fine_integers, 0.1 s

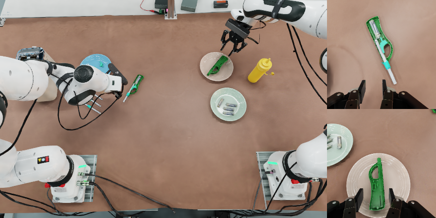R 604 -294 126, -36 36 -86, 71 70 0, 52. L 401 307 89, 25 -10 -96, -75 -65 -12, 34. Camera -40 44 1050, 33 1 -95, -2 -100 -2
60408,-29440,12575,-10150,-24338,-2767,5154,40095,30720,8866,-28079,13130,-4193,3438

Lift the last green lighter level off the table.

60408,-29440,12575,-10150,-24338,-2767,5243,39293,29011,8434,-29271,10658,-4380,3428
